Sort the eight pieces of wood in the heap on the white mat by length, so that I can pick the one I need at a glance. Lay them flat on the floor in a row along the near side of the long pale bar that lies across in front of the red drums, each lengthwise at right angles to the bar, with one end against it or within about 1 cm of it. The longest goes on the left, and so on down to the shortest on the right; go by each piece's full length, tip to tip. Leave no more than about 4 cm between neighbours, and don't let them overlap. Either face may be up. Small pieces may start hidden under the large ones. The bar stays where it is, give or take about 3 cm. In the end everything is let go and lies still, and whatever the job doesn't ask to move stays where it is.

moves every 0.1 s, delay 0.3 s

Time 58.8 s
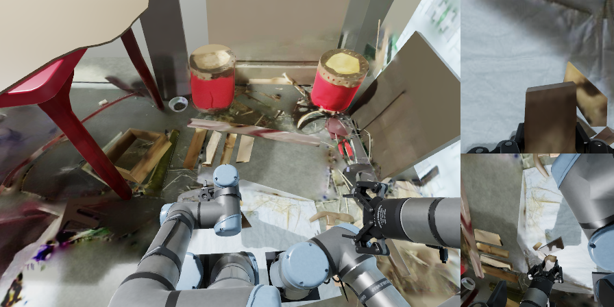C557 R562646299469588536484532407088 L493737336500600500500500600050

L501498501
hold
hold
hold
hold
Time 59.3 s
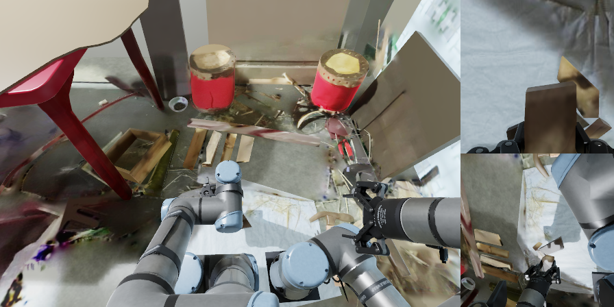C557 R562646299469588536484532407088 L494736337500600500500500600050

L500500502500502500490
L503496509500506500490
L507492521500512500490
L514486535500519500490
L522482550500527500490
L530479563499535500490
L540479576499542500490
L550481585500548500490
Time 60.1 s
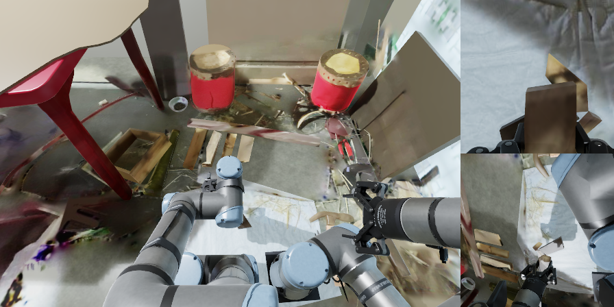C557 R562646299469588536484532407088 L496733343500600500511500599050

L561485592500553500490
L572491596500557500490
L582499596500559500490
L591507594500561500490
L573509570500547500490
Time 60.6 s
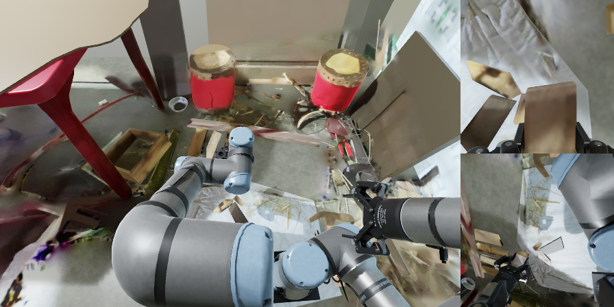C557 R562646299469588536484532407088 L508727368500600500555500583050

L578515565500547500490
L582521559500546501490
L590527558500549501490
L595532554500550501490
L594536547499549501490
